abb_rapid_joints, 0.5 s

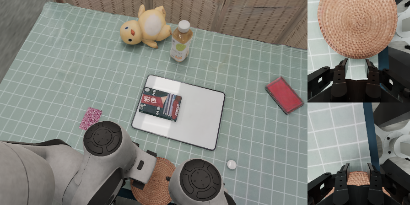R joints 1 -1 37 -170 3 169 87, 254 -60 45, -1 0 -100, -99 12 1, 34. L joints -31 -2 0 -172 -18 171 38, 273 105 45, -1 -5 -100, -99 10 0, 34. Camera 192 3 785, 39 12 -91, 29 -96 0
T_ROB_R: MoveAbsJ [1.0,-0.9,36.5,-169.9,2.7,168.7,86.6], vmax, fine, tool0;
T_ROB_R: g_MoveTo 34.4;
T_ROB_L: MoveAbsJ [-31.1,-2.0,0.5,-172.0,-18.2,170.7,38.2], vmax, fine, tool0;
T_ROB_L: g_MoveTo 33.9;

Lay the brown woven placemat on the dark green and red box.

T_ROB_R: MoveAbsJ [-2.1,2.2,34.7,-159.5,-3.5,161.2,87.3], vmax, fine, tool0;
T_ROB_R: g_MoveTo 34.6;
T_ROB_L: MoveAbsJ [-25.7,-1.0,3.6,-163.4,-10.6,162.9,39.1], vmax, fine, tool0;
